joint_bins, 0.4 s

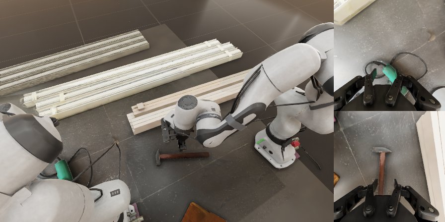R joints 103 11 -32 -135 11 146 -10, 165 40 111, 0 3 -100, 95 -30 -1, 55. L joints -1 -6 26 -151 5 145 52, 384 623 127, -1 -1 -100, -52 -85 2, 63. Camera -158 260 979, 51 -23 -83, -42 -91 0

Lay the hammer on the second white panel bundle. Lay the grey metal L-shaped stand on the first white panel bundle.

127 138 135 142 131 124 136 162 142 131 142 130 128 130 131 180
